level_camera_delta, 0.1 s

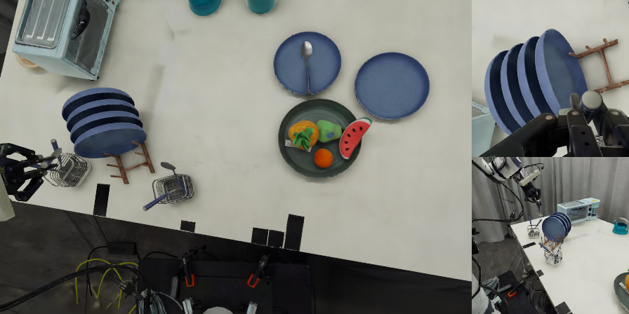R -538 596 71, 25 89 38, 5 38 -92, 15. Camera 926, -15 98 12, 99 15 0

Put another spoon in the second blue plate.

R503496501500501501485
